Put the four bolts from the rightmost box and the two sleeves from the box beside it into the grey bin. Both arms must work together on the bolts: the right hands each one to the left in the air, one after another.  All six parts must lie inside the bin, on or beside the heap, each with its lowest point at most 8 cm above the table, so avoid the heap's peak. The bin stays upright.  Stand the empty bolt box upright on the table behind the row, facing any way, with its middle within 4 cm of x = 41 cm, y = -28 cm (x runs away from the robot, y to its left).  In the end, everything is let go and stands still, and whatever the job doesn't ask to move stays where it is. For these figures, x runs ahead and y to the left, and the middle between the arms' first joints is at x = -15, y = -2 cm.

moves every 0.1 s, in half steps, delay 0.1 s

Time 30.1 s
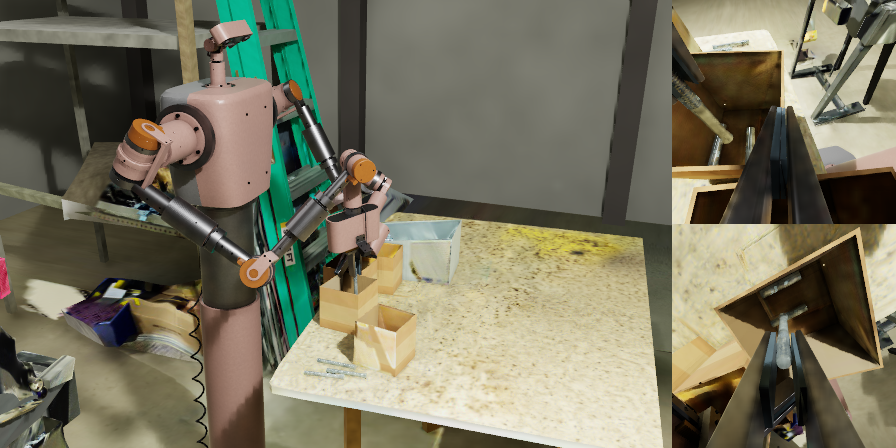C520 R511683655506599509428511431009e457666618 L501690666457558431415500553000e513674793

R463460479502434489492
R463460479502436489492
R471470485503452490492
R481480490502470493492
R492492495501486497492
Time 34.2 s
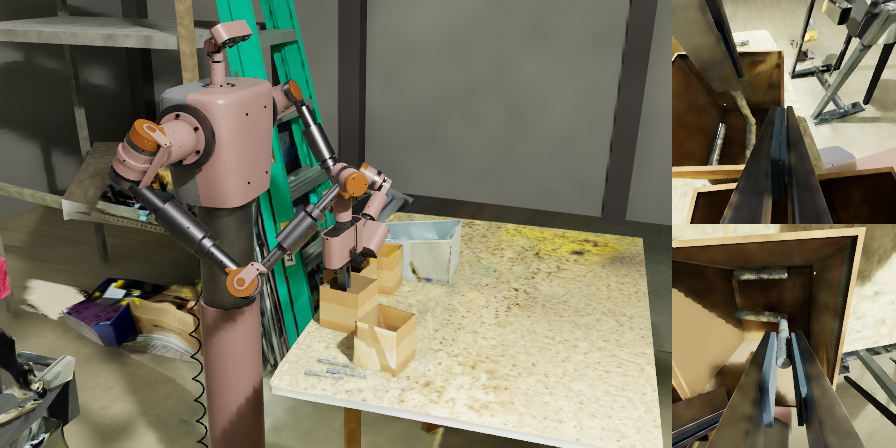C520 R506691651503600506451507413009e452670613 L501690666457558431415500553000e513674793

R507476514
R508476516
R511480519
R514482521
R514484521
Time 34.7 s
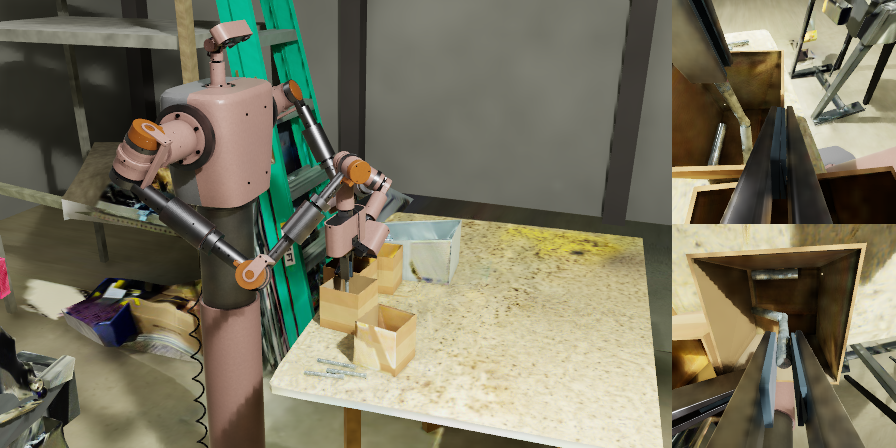C520 R508686654504600506451507413009e456667616 L501690666457558431415500553000e513674793

R513486523
R513490523
R513492525
R513496523
R512498521
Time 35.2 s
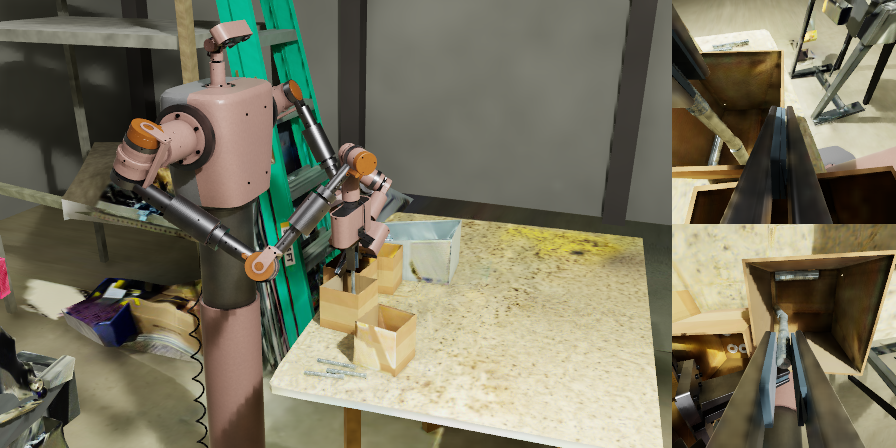C520 R512683661504600507451509413009e460664620 L501690666457558431415500553000e513674793

R506494511
R501492502
R499490498
R499488498
R495476493
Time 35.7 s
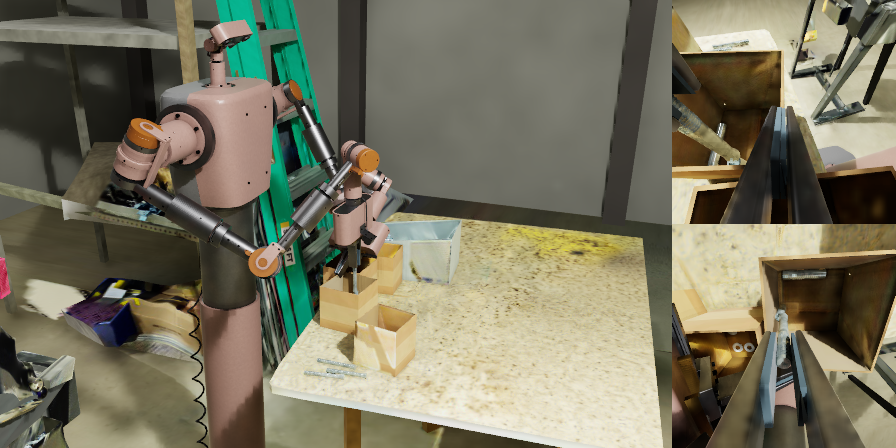C520 R512682662504600507451508413009e461663621 L501690666457558431415500553000e513674793

R491466486499498498492
R474470463504482494492
R456478442509466490492
R459486440509472490492
R467494455507480491492
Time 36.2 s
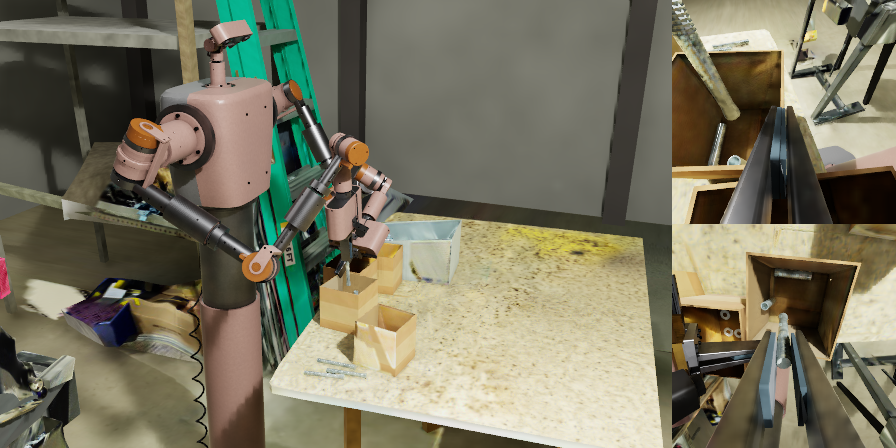C520 R505675653507599512468514406009e459663615 L501690666457558431415500553000e513674793

R483498476504490494492
R495500491
hold
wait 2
R510516492494508502492
R520534484488516502492
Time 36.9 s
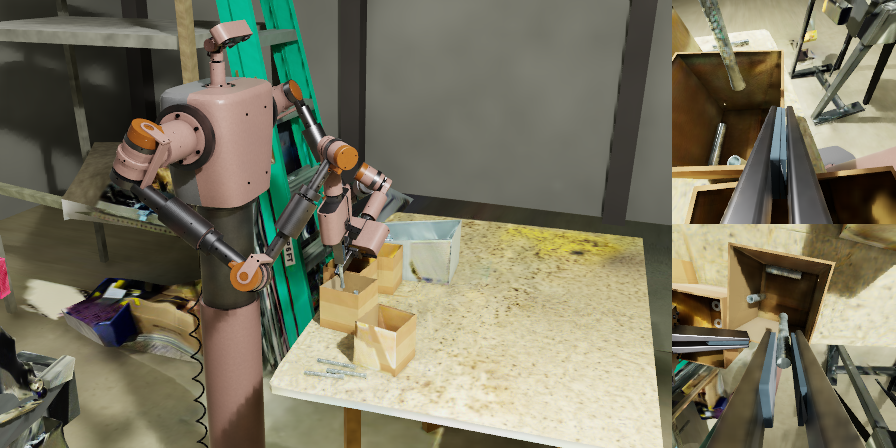C520 R504674650510599514471516406009e456665610 L501690666457558431415500553000e513674793

R535556474479526501492
R544572467473532501492
R532564476479524501492
R516550486489514500492
R506542494495506498492e480524509
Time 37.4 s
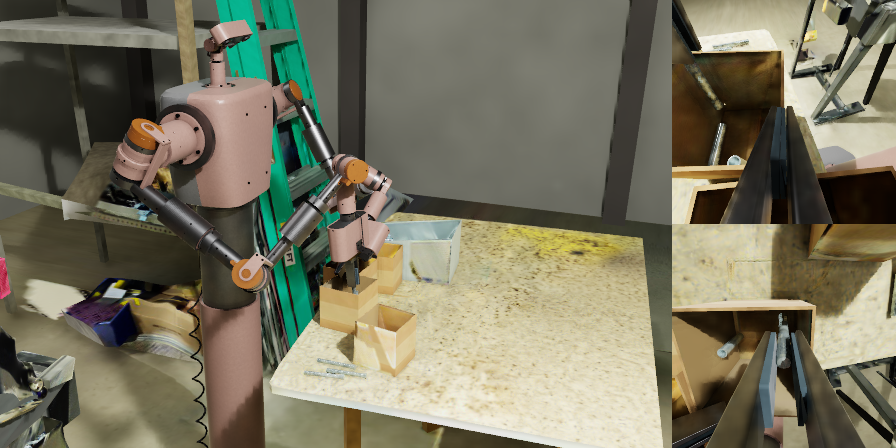C520 R512688644510599496452502412009e455667610 L501690666457558431415500553000e513674793

R499540498497500497492e476526511
R496538501497500497492
R498536501
R501520504501506496492
R502508506504514494492
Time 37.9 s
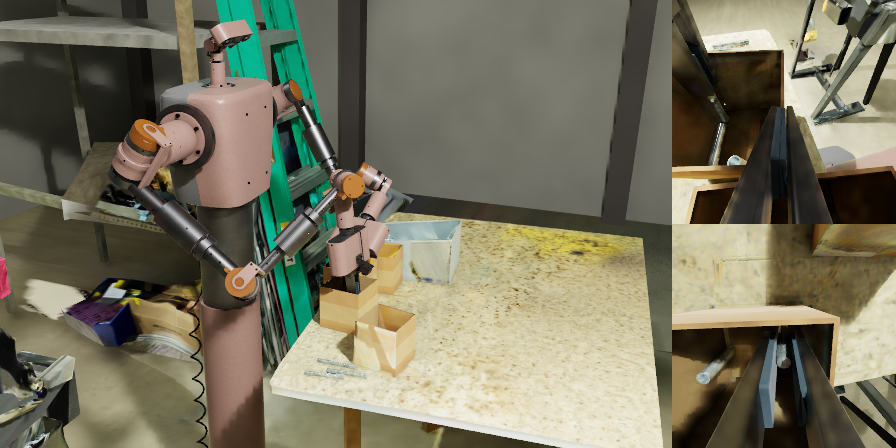C520 R512697644513599494450501413009e450672611 L501690666457558431415500553000e513674793

R503502509508522493492
R503502514510526492492
R503500514510522492492
R502500512508516493492
R502500506508510505492
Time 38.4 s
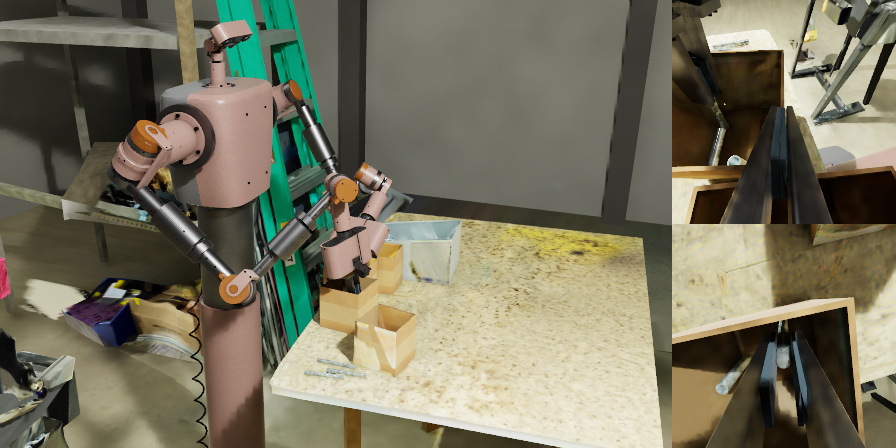C520 R513698646518598497435510425009e447675614 L501690666457558431415500553000e513674793

R499500504510504516492
R501498504512504521492
R499498504512504521492
R499498498509492512492
R497498491503482501492
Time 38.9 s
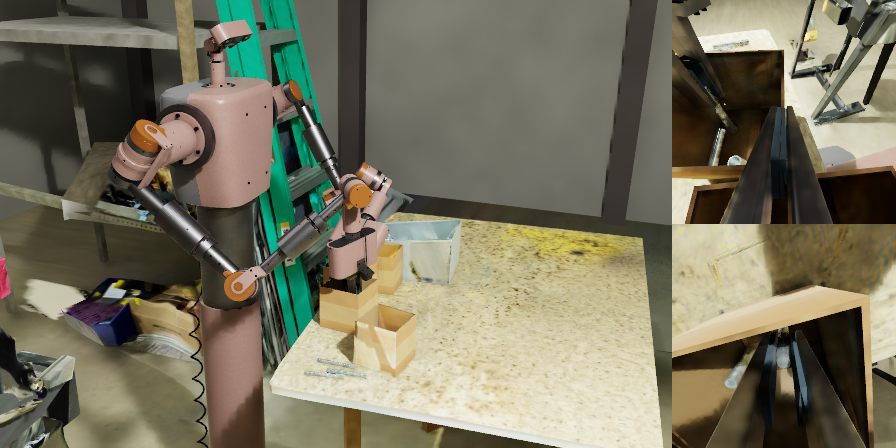C520 R512699648504600507432508427009e449674615 L501690666457558431415500553000e513674793

R496500489494480489492
R496502484487480481492
R498500490486490478492
R499502496486498479492
R503502508495510487492
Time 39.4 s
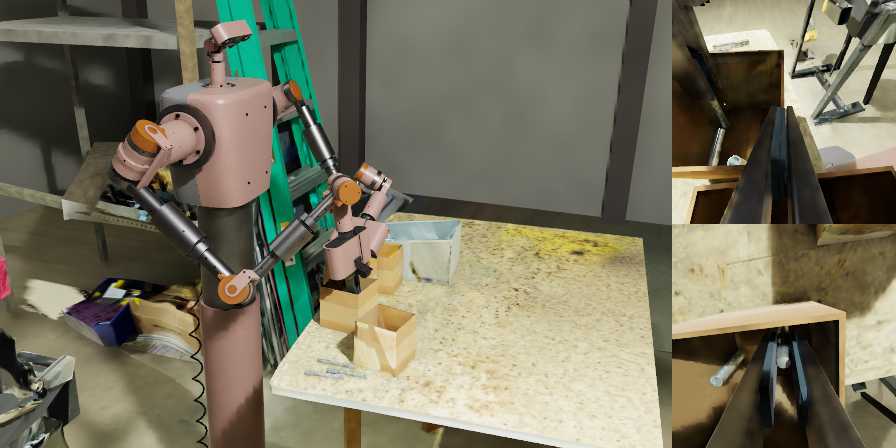C520 R512698645516599500443510419009e446675612 L501690666457558431415500553000e513674793

R507502514504522492492
R509502520511532494492
R513500529513538495492
R515500535514540493492
R515500537516540492492e494510532
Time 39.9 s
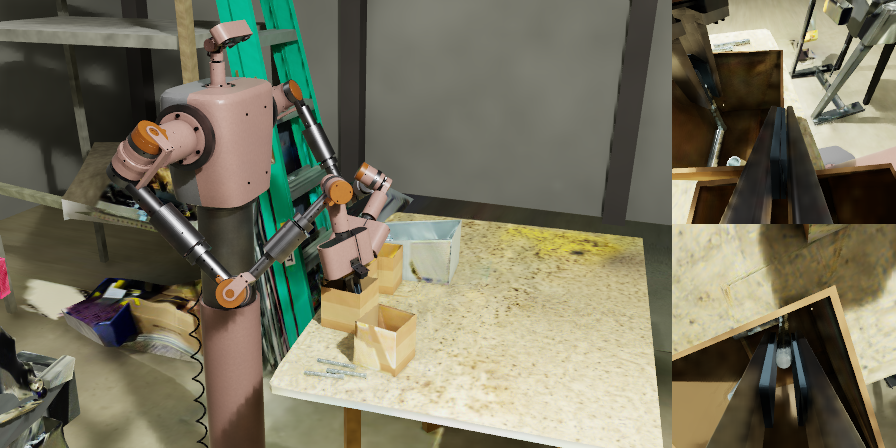C520 R514699647522597498421517441010e444678618 L501690667457558431415500553000e513674793

R518500538516540492492e496508529
R518500538514538493490
R515500537512532493489
R514498533512526493488
R510498522511512502488e510494503
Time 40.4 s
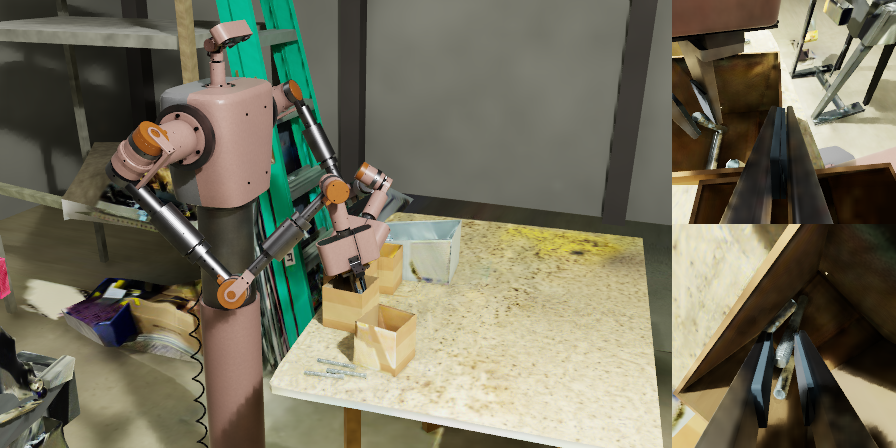C520 R517699654527596499408526471014e443680625 L501690667457558431415500552000e513674793

R507496512510500511487e523482487
R507482502503498509490
R507468502498498507490
R510456503495498508490
R511448502493500509490e556450495
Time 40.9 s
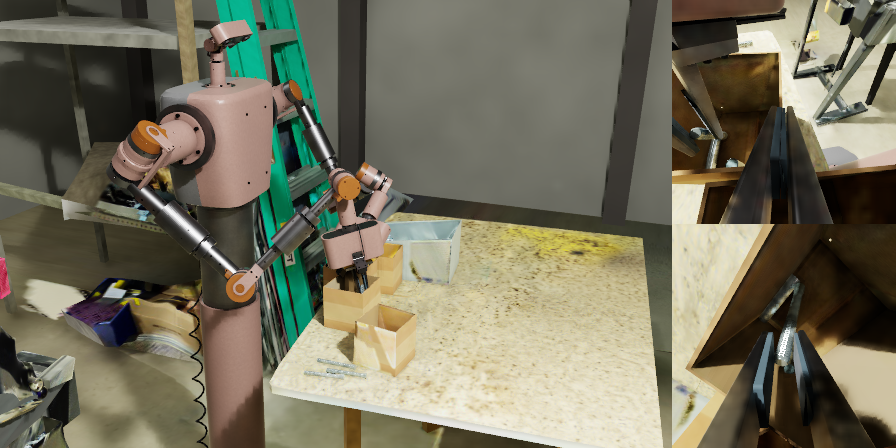C520 R518694658519598503406519473010e449675625 L502690666458557430415503553000e513674793

R501452496494486506492e545456477
R492456490494468502492
R476462485498448501492
R463464481499434498492
R458466479501432497492
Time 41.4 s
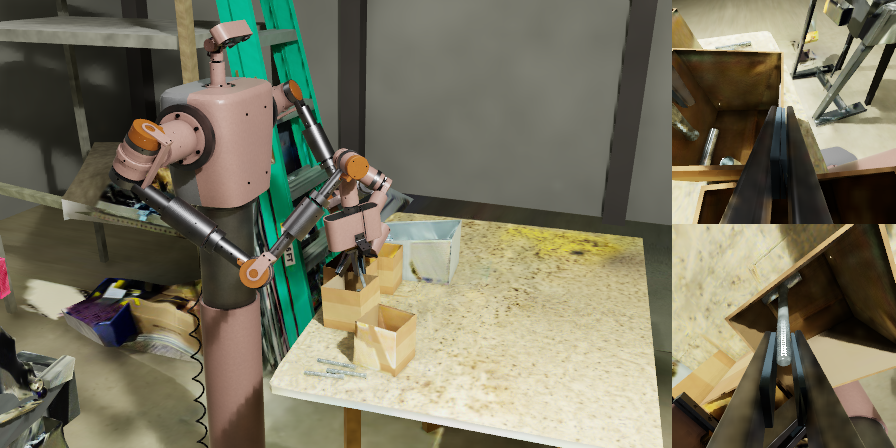C520 R515685657515599505417515446009e456668620 L501690666457557430415501553000e513674793

R456468480502432499492
R458468479500432500493
R461468480499434498492
R471476485501452497493
R481486490502470499493e498498494
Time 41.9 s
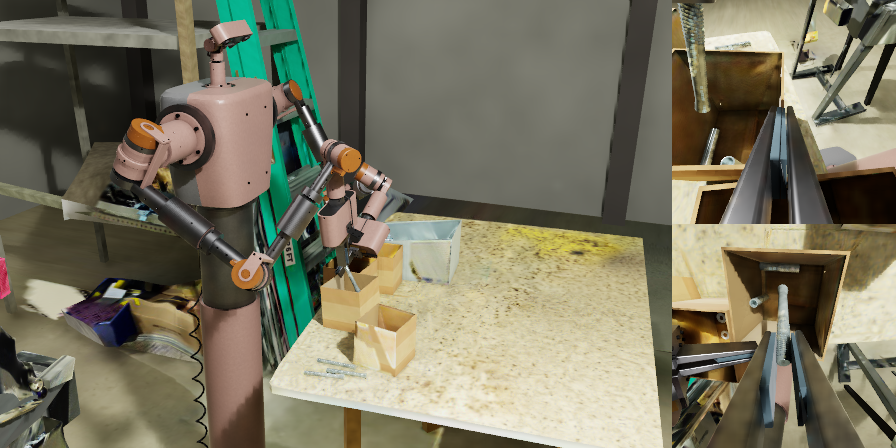C520 R504676652509599514467517407009e456665609 L501690666457557430415501553000e513674793

R490494495500486500492e500502506
R497498499
hold
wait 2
L502500499501500502500
L504502499
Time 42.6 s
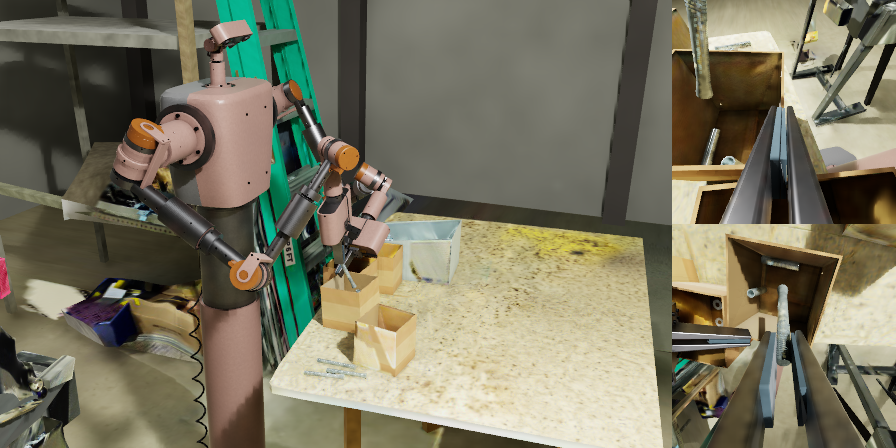C520 R503674651509598515472517405009e456664608 L501690666457557430415501553000e513674793

L506502498502500506500
L506502498502500506500
L506502500502500506500
L506502500502500506500
L504502499
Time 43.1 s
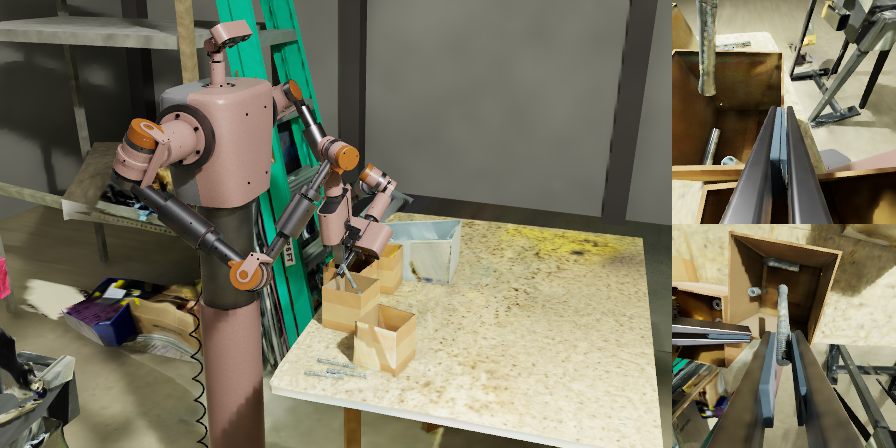C520 R503675651509598515472517405009e456664608 L502690666454556431415496553000e514674792

hold
Le512492504
Le510492505
hold
hold
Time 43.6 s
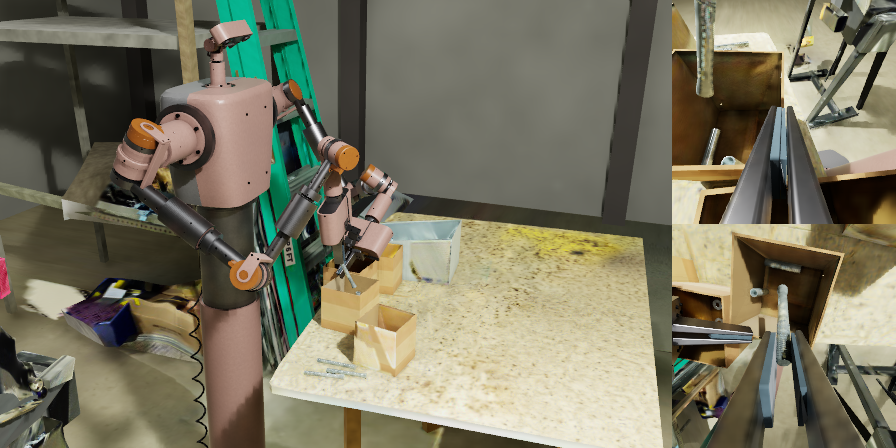C520 R503675651509598515472517405009e456664608 L502690665453555431416495553000e515673792

hold
R508510493502506512492
R518520485504510522492
R534536471507520538492
R548548462509526550492
R541548466509524543492
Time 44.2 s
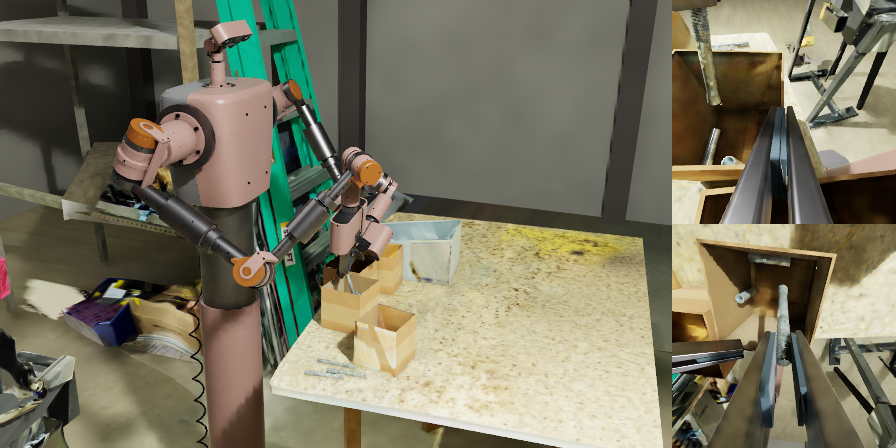C520 R507681647491598519460513409009e458662608 L502690665453555431416495553000e515673792

R531542474507518531492
R515538488500510513492e503502514
R502536499495504498492e486524516
R494534506494500489492
R494536506493500488492
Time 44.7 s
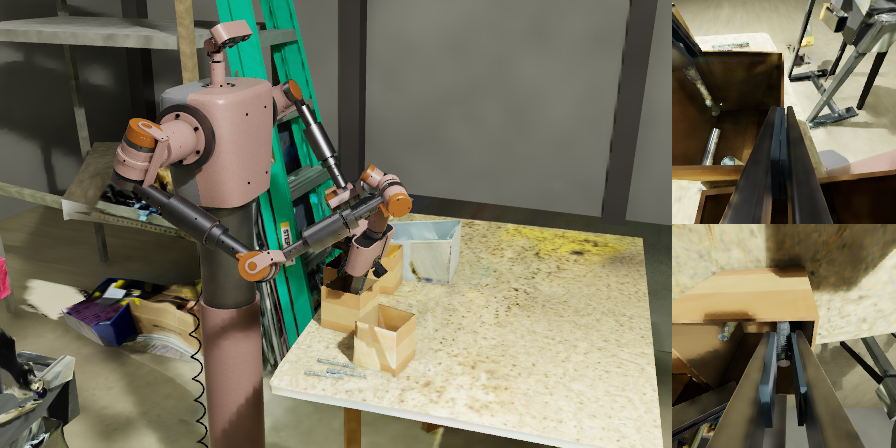C520 R513691643479595522448508415009e460660610 L502690665453555431416495553000e515673792

R495532504493500488492
R494530502492500490492
R496518501496500495492
R498506501
hold
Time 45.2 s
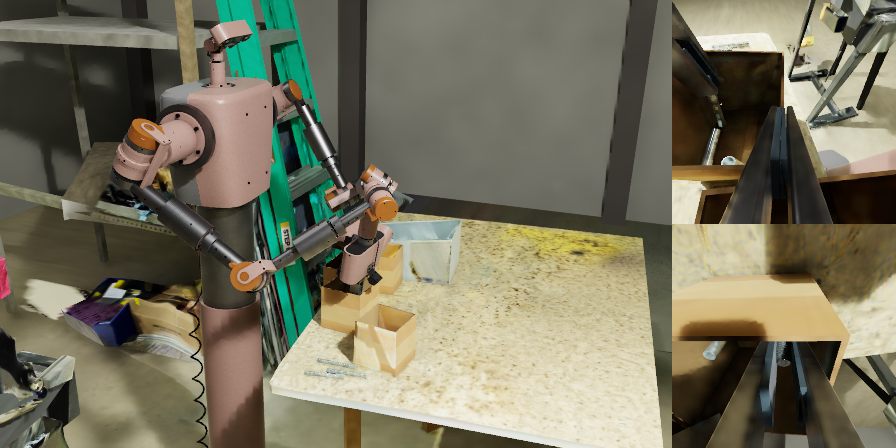C520 R511698644486597517450508414009e455666610 L502690665453555431416495553000e515673792

hold
hold
R507500502499504498492
R515500501501508497492
R513500508501510497492
R510500516501512497492
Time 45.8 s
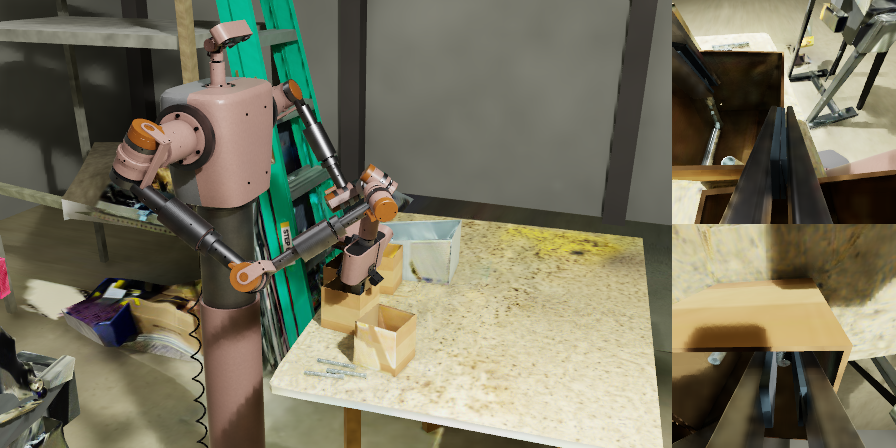C520 R513698644488598518445509417009e455666611 L502690665454555431415495553000e515673792

R500500513506508506492
R493498509510502516492
R489498510511500517492
R487498511510500516492
R487498511509502512492
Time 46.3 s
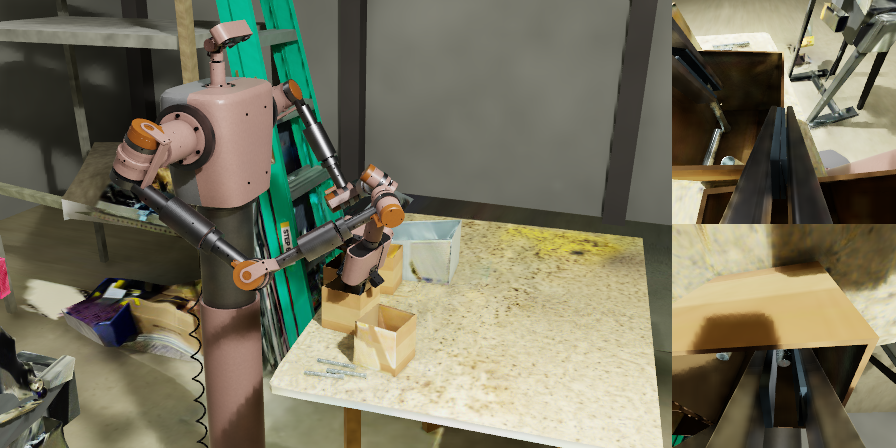C520 R512698647479595525441508420009e457665613 L502690665454556431415495553000e515673792

R487498511506502511492
R490500502502496506492
R494500489500490500492
R495500485499488498492
R494500483500490500492
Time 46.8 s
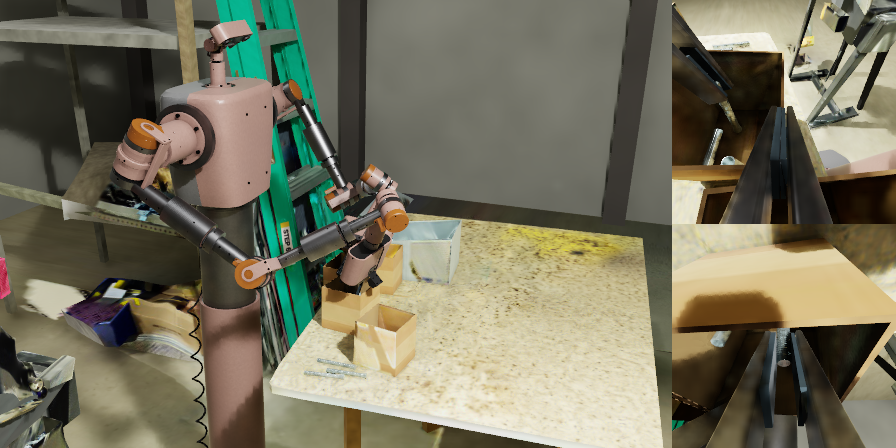C520 R510697647475593527444509418009e458665613 L502690665454556431415495553000e515673792

R497500491
R499500496
hold
hold
R505500496495498491492
R511502490490498484492
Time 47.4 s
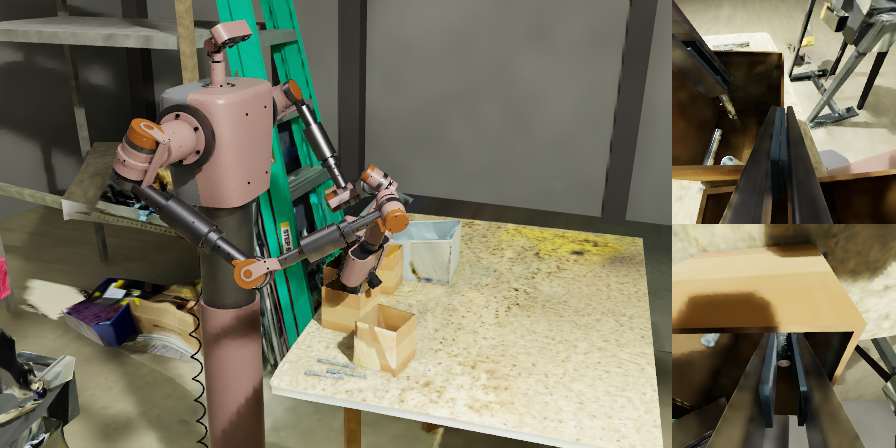C520 R509697645475594525447508415009e457665612 L502690665454556431415495553000e515673792

R515502488487498481492
R517502488487500481492
R512500498494504489492
R506500506501508496492
R506500511501510497492
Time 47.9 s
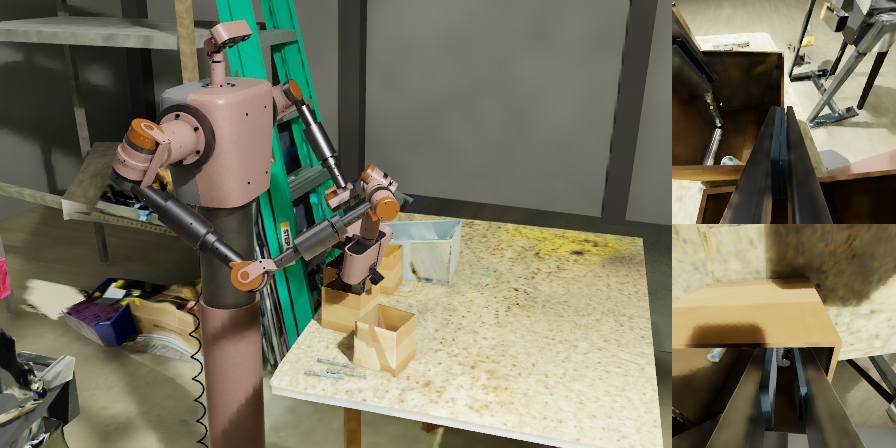C520 R513697644487598518447508415009e456666610 L502690665454556431415495553000e515673792

R507500512501510497492
R503500508
hold
R499500503505500507492
R499498503509500514492
